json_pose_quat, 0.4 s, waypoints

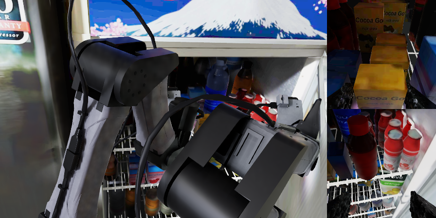R 226 -305 117, 88 -17 -44, -19 -98 -1, 60. L 385 -71 75, 98 2 -22, 2 -100 -1, 52. Camera -259 78 529, 81 -20 -55, -18 -98 8
{"right": {"position": [0.226, -0.305, 0.117], "rotation": [0.049, 0.845, -0.084, 0.526], "gripper": 0.060}, "left": {"position": [0.385, -0.071, 0.075], "rotation": [0.009, -0.781, -0.006, -0.625], "gripper": 0.052}}

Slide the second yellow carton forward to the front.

{"left": {"position": [0.389, -0.074, 0.070], "rotation": [0.007, -0.783, 0.007, -0.622]}}
